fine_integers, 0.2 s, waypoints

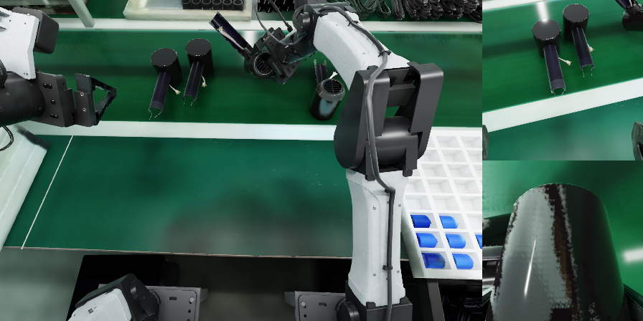R 578 -26 109, 37 57 -73, -39 -62 -68, 73. L 322 274 286, 77 -16 -62, -21 -98 0, 97. Camera 55 5 571, 45 3 -89, 3 -100 -1
57836,-2601,10874,-23102,6718,-2726,7324,32248,27406,28567,27300,-2839,13246,9741

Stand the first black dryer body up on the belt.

55579,-1974,10588,-22588,9386,-974,3267,32252,27407,28591,27299,-2844,13255,9809
